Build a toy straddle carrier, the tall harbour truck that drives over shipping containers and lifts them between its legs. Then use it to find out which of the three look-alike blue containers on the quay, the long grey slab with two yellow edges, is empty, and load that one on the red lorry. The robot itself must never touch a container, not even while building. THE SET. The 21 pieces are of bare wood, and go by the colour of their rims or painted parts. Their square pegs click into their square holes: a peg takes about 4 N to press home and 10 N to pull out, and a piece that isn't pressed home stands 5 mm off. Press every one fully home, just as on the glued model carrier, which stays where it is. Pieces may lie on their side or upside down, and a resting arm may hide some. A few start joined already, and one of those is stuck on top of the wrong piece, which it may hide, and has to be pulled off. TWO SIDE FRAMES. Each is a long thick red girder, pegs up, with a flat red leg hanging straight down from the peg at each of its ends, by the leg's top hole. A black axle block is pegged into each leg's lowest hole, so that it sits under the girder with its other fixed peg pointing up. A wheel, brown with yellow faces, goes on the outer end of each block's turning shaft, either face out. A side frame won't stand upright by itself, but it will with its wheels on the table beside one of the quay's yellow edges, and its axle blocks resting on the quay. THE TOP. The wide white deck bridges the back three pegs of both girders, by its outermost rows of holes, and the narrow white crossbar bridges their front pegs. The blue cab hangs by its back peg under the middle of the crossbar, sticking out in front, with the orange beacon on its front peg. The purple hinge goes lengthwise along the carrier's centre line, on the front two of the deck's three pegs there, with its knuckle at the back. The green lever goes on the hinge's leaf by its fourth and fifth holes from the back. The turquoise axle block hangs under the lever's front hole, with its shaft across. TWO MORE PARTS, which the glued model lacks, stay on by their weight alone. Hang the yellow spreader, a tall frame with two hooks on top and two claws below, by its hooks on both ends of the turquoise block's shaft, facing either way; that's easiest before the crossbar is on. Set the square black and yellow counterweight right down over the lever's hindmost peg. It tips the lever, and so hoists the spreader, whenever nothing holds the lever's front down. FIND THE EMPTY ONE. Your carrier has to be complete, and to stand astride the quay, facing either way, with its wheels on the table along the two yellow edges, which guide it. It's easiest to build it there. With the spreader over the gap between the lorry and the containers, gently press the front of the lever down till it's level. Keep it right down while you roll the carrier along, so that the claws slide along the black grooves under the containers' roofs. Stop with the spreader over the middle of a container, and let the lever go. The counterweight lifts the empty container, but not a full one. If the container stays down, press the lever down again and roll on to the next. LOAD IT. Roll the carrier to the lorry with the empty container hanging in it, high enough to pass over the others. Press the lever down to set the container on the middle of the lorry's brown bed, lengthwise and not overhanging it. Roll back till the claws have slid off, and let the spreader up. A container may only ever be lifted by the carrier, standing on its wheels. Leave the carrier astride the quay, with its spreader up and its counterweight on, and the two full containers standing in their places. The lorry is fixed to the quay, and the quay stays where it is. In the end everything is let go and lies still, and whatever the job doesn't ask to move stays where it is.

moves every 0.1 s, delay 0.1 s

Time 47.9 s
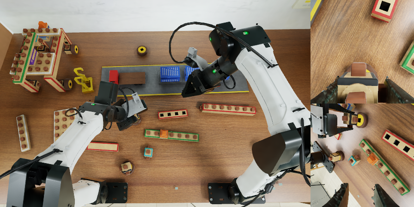C569 R523640312441578482567561543026 L478681306545587521543500410042

hold
L499502498501504501490
L498504496502508503490
L499504497502508503490
L500505499501506502490
L499506499500504502490
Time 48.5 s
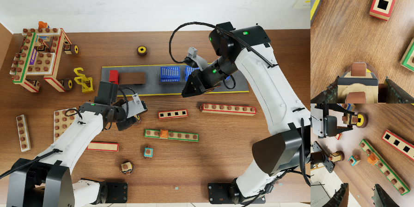C569 R523640312441578482567561543026 L478681306545587521539502408042

L499507499499503502490
L499508499498502501490
L500509499498502501490
L500510499497502501490
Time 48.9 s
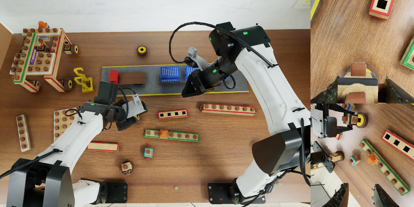C569 R523640312441578482567561543026 L477681306545587521538503407042

L500511499497502501490
L500510499497502501490
L500509499498502501490
L500509499
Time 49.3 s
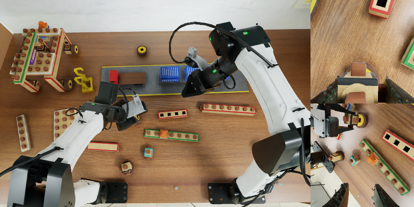C569 R523640312441578482567561543026 L477682306545587520538502407042

L500509499498501501490
L500510498497501502490
L500511498496501502490
L499512498496501502490
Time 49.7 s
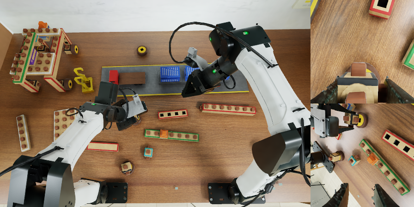C569 R523640312441578482567561543026 L478682306545587520538502407042

L500511499497502502490
L500509499497502501490
L500508499
L500507500
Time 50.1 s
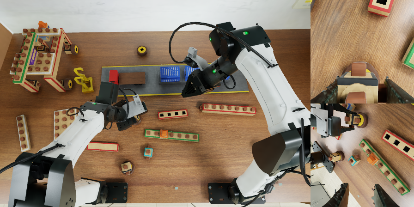C569 R523640312441578482567561543026 L477683306545587519538501407042

L500507500
L500505500
L500502500
hold
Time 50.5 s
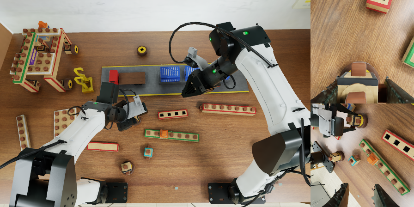C569 R523640312441578482567561543026 L477685305544588516536499407042

L500499502
L500499502
L500498502
L500497502
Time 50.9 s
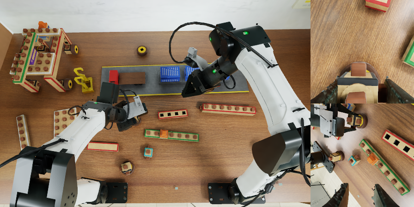C569 R523640312441578482567561543026 L477686305544588516536499407042

L500497502
L500498502
L500498502
L500499502
hold
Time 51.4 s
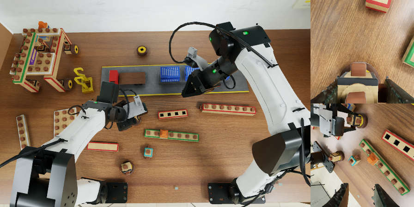C569 R523640312441578482567561543026 L477685305544588516536499407042

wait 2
L498507497498500501490
L495515493496500501490
L492519490494500503490
L490521486493500505490
L489523484493499507490
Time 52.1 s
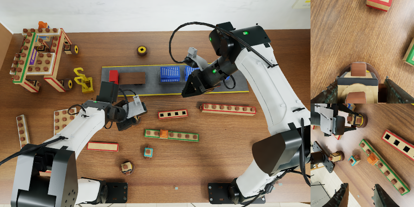C569 R523640312441578482567561543026 L477686305545588515536497407042

L488524483492499508490
L488523483492499508490
L489522483493499507490
L489521484493499507490
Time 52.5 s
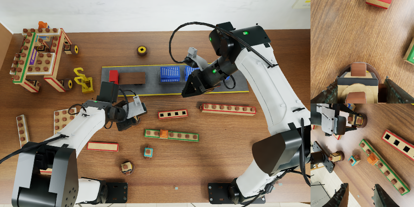C569 R523640312441578482567561543026 L477687305545588514535497406042

L489522483493499507490
L493514489495499504490
L497508494498500502490
L500502497500500500490
L503498500501500498490
L502499500
L502499499
L502499499
L502499499
L502499499
L502499499
L502499499
L502499498
L501499498
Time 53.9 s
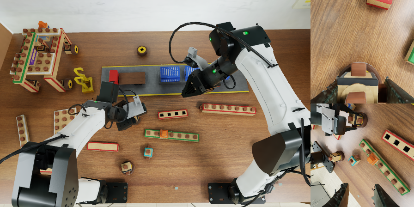C569 R523640312441578482567561543026 L477687305545588515535498406042

L501499498
L501499498
L501499498
hold
hold
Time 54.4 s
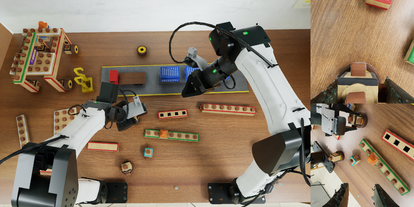C569 R523640312441578482567561543026 L477687305545588515535498406042

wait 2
R515502501501505500500 L504480502502501499490
R531504502501510499500 L507460504504502499490
R545506503501515499500 L520449503506508499490
R549503504503516498500 L535445504509513498490
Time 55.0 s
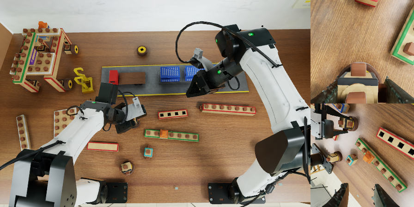C569 R531643314440578485571561534026 L478680302546588512533495406042

R545502503504515498500 L546452494507518498490
R541503503503514498500 L550458487505520498490
R534503502502511498500 L555463485504522499490
R529503501502509498500 L558468483504523499490
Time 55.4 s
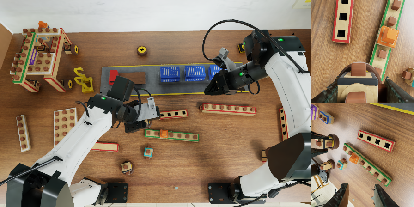C569 R544645316439579496576561523026 L491670296548588503514496401042

R518501502502505498500 L565477480503524499490
R509499503502502498500 L570488476502526499490
R503498502503500498500 L571502475501525499490
R502498501503500498500 L569510476501523499490
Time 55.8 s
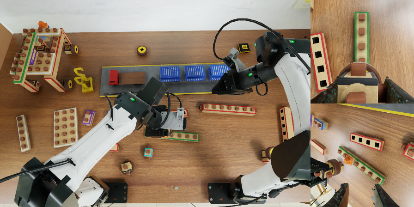C569 R550646317439579500578560518026 L512663287548587491485498401042

R502498501503500498500 L563517480501519499490
R502498501502500498500 L558520483502516499490
R502498500 L550520486502513499490
R502497500 L545519487501512499490
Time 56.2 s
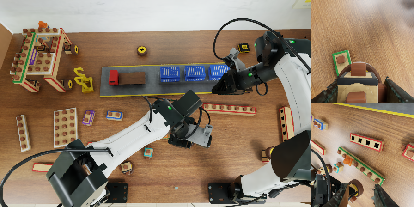C569 R550646317439579500578560518026 L533671277544587479461497408042

R501497500 L539517491501509499490
R501497500 L536515493502508498490
R500497500 L526519494501506499490
R500496500 L518523495500505500490
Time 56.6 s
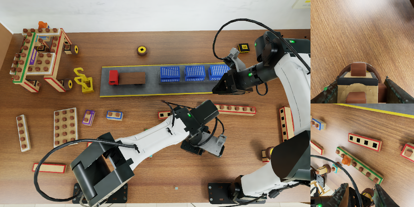C569 R550646317440580500579559519026 L542678273542587475453497412042

R500497500 L512526498500503501490
R500498500 L508527500
L504523499
L501519498
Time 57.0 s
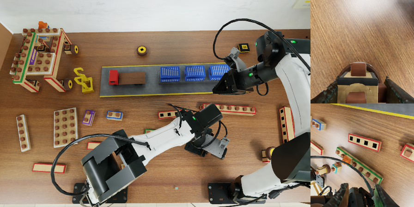C569 R550645317440580501579559519026 L545683273542587474452498412042

L501514498
L502511499
L502510498
L502510498
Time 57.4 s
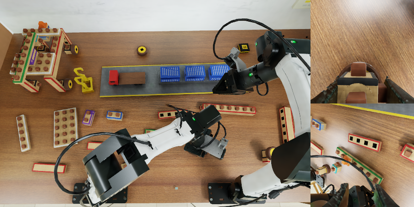C569 R550645317440580501579559519026 L544684273542587474452497412042

L502510498
L501508499
L501504501
L501501501
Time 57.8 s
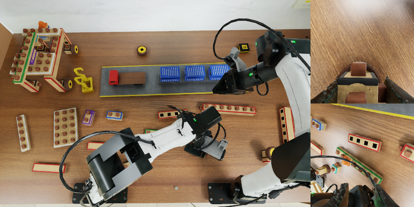C569 R550645317440580501579559519026 L545687272541587473451496413042

L501501501
L501501501
L500501502
L500501501
L500501501
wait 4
L500499500500500500508
L499497499
L499497499499500501540
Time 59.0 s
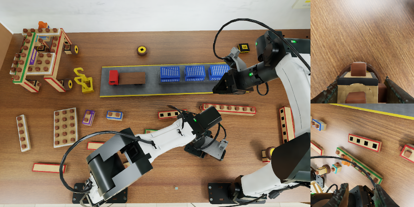C569 R550645317440580501579558519026 L545687272541587473451496413042

L499497499500500500540
L500495500500500500527
L501492500500500499508
L502492501
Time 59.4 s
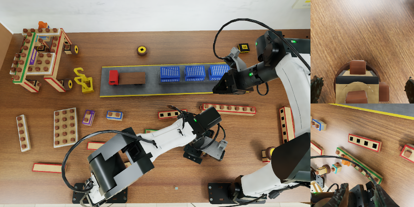C569 R550645317440580501579558519026 L544688272539588472451495413086

L502492500
L503492501
L502493501
R500509492492503499539 L500477507502500496500
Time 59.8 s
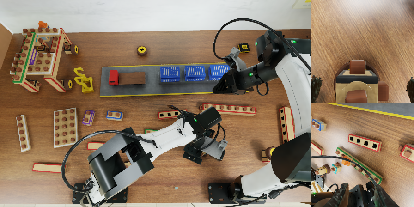C569 R550645317440580501579558519026 L544687272539588472451494413088

R499518485484505497539 L497462513503500494500
R500527476476509495518 L492454514504500493500
R501535469470511493500 L489449515504499492500
R502542461464513490500 L480458506503500494500
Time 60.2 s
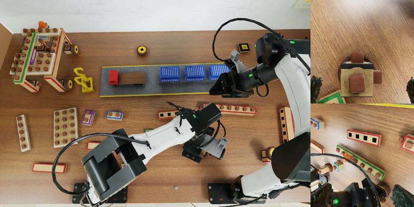C569 R551647314442581496581558508064 L542680273539588473451495413088

R501545458460513488500 L474469497502500495500
R501547455458513486500 L470477489502500495500
R502549455458513484500 L466483482502500496500
R503546455460511482500 L467488480501500496500
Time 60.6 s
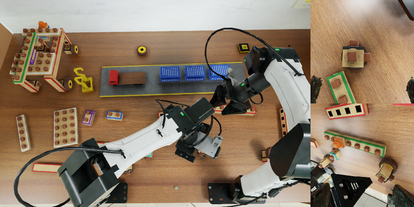C569 R551659301449581472585545474064 L534670271544587476450501413088

R503543455462510481500 L470490482501500496500
R503540457466507481500 L474492483501500496500
R503537459468506482500 L478494484501500497500
R502536461472504483500 L485500489
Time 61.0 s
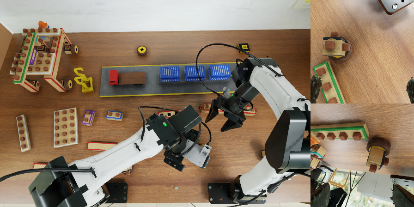C569 R552668291456577453587523457064 L526666266546586478450504414088

R501535462475503484500 L491506494498500500500
R497531467483501488500 L494508496
R494526470490500492500 L495507496
R496518478493500495500 L495507496
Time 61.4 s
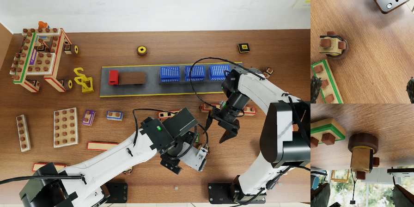C569 R550677282464572441587504451064 L525666265547586479450506414088

R498510483494500497500 L495507496
R500506489495499498500 L495507496
R500505490496499498500 L496505497
R500505490496499498500 L498503499
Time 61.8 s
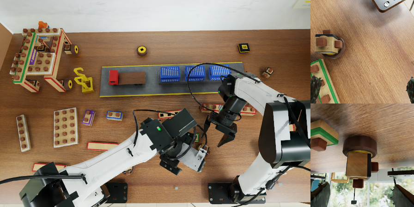C569 R550678280464572440587502450064 L524667264546586477450504414088

R500505490496499498500
R500504491497498499500
R500503494
R501503497
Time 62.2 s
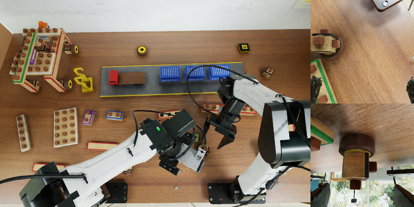C569 R550679278465570438587500450064 L523667264546586476450503414088

R501502499
R501502499
hold
hold
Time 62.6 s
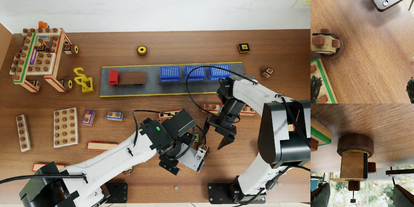C569 R550679278466571438587499451064 L523667264546586477450503414088

hold
R498503499499501500500
R497505498500502501500
R495507495
R494508493
